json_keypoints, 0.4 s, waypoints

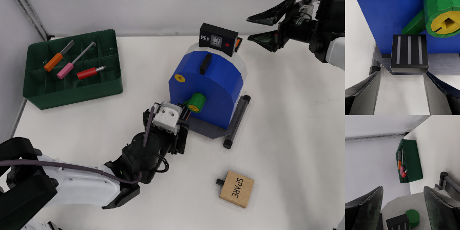R 576 -170 189, 60 76 -24, -12 -21 -97, 59. L 322 45 97, 90 -37 -21, -39 -92 -4, 58. Camera -3 6 703, 50 7 -86, 4 -100 -5
{"right": {"points": [504.3, -261.2, 217.7, 581.0, -161.3, 227.2, 571.4, -177.8, 150.6]}, "left": {"points": [213.4, 89.6, 122.6, 306.9, 9.2, 95.6, 337.0, 81.3, 98.5]}}

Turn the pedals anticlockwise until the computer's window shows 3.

{"right": {"points": [504.3, -261.2, 217.2, 581.1, -161.2, 227.3, 571.4, -178.0, 149.6]}, "left": {"points": [194.1, 95.8, 136.2, 286.7, 11.9, 118.6, 318.3, 82.9, 118.6]}}
